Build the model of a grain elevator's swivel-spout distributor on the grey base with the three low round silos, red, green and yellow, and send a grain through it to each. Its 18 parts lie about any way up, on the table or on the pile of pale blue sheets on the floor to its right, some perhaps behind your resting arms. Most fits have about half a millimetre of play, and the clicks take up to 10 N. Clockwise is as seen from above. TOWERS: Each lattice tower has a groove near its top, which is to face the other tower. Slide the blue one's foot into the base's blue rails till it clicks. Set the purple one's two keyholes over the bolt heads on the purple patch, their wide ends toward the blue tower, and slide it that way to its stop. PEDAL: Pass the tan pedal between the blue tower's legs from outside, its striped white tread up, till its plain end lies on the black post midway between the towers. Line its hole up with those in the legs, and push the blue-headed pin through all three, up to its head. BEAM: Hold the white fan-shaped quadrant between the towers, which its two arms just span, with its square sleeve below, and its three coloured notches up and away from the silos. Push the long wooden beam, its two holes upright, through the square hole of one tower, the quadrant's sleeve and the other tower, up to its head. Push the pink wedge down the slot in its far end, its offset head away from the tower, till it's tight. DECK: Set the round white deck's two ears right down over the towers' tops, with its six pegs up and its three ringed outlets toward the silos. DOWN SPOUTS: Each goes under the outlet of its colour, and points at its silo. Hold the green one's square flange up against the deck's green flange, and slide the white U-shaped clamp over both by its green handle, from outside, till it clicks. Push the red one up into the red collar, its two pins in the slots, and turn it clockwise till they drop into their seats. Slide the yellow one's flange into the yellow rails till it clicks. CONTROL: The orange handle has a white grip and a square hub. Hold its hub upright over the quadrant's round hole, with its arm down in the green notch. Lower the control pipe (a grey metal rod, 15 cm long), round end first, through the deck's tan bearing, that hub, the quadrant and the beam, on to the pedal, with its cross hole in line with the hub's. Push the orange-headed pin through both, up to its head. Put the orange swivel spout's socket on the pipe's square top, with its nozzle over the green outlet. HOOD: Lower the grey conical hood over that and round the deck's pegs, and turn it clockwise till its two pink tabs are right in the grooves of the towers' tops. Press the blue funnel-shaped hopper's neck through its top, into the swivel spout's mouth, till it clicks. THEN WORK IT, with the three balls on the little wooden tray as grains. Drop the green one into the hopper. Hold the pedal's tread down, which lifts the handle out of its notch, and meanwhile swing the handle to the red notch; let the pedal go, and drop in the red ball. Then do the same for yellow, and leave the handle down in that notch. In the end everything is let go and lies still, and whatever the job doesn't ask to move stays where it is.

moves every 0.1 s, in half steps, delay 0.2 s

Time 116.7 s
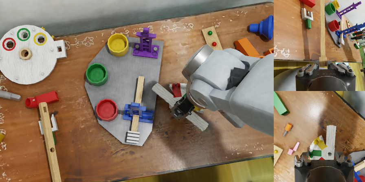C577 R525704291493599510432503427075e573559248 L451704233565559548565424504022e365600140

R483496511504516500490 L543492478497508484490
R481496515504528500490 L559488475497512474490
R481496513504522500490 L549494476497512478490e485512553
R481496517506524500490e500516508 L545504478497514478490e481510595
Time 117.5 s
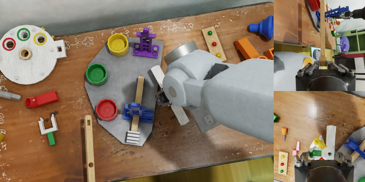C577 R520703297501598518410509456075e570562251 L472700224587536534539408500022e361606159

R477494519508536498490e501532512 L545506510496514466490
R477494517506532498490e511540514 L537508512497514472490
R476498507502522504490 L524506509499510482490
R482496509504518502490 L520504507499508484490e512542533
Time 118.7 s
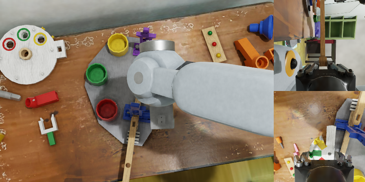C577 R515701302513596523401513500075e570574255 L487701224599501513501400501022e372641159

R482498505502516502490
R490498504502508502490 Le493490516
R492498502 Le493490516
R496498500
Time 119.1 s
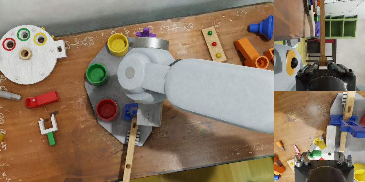C577 R513701303517596523402514513075e569578256 L488701224599501512501400501022e371640161

R496498500
R496498500
R496498500
R496498500
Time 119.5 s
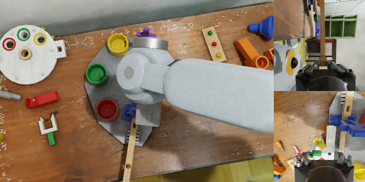C577 R513700303517596524402514514075e569578256 L488701224599501512501400501022e370639163

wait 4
R492500500 L500500502
R486500501 L500498502
R486498501 L500498502
R490500502e504524504 L500498504e495492518
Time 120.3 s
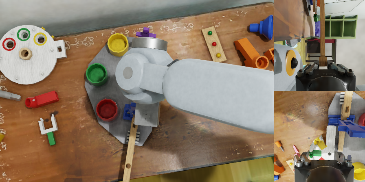C577 R512700303516596524402513513075e569578256 L488701224599501512501400501022e370639163

R492500502e508530504 L500498506e493492522
R490504500 L502500504
R492502502 L502500504
R494500504
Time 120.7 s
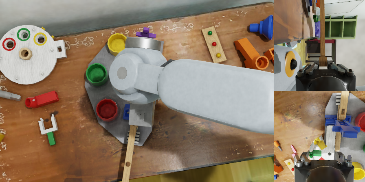C577 R509700303516596524402513513075e569581256 L488700225599501512501400501022e369638165

R492500502e502522502
R494500500e504522502 Le495494516
R496504498 Le495494514
hold
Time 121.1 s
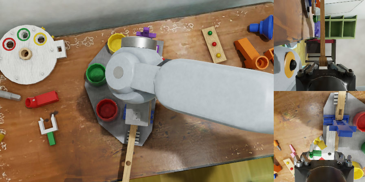C577 R508700304516596524402513513075e569583257 L488700225599500512500400501022e369637166

R504500502
R504500504
R504500504
hold
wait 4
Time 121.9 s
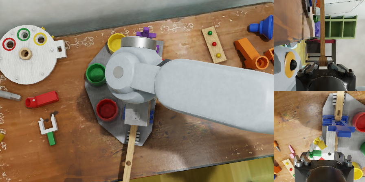C577 R508700304516596524402513513075e569584257 L488700225599501512501400501022e369637168

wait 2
R494500500
R488500501 L500500502
R482500501 L502500504
R482500499 L502500506
R488500499e498518502 L502500504
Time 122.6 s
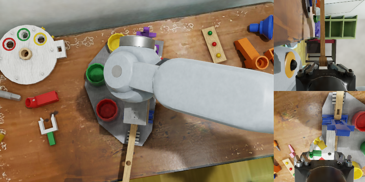C577 R507700304516596524402514513075e569585257 L488700225599501512501400501022e369637168

R488500499e500520502 L502500504e497496518
R486502499 L502500506e497494520
R490502500 L500500504
R492500500 L500500506
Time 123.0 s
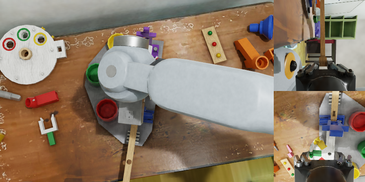C577 R505700304517596524402514514075e568587257 L488700226599501512501400501022e368637169

R496500500 L500500506
R496500498 L502498508
R496500498 L502498508
R496500498 L502500506e499498514
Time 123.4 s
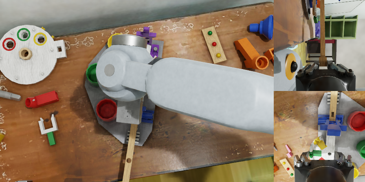C577 R504700305516596524402513514076e567587258 L488701227599501512501400501022e368636171

R496500498 Le499496514
hold
hold
hold
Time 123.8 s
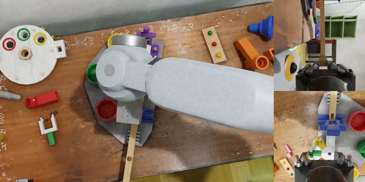C577 R504700305516596524402513514076e567587258 L488701228599501512501400501022e368636172

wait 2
L503500516
L503500530
L506500540
L504500542
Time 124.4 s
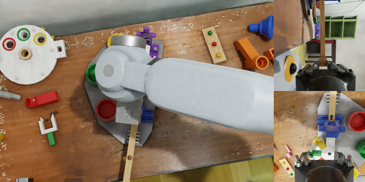C577 R504700304516596524402513513076e567587258 L489700229599501512500400501022e368637173

L501500528
L501500526
L503498526e501500526
L503498528e501498530
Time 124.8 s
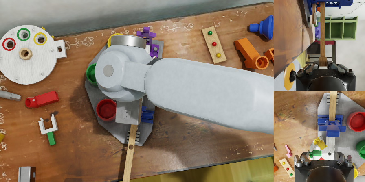C577 R504700304516596524402513513076e567587258 L489701235599501512501400501022e370639175

L501500516
L501500514
L503500514
L503500516
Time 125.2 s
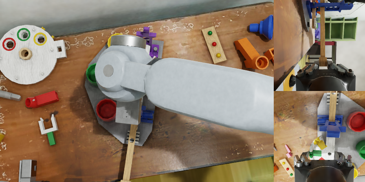C577 R504700304516596524402513513076e567587258 L490700239599501512501400501022e370639179

L503498514e501496520
L501498516e499494524
L501500512
L500500510
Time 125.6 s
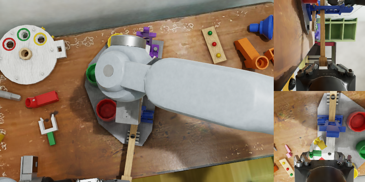C577 R504700304516596524402513513076e567587258 L490700242599501512501400501022e370640181

L500498506
hold
hold
hold
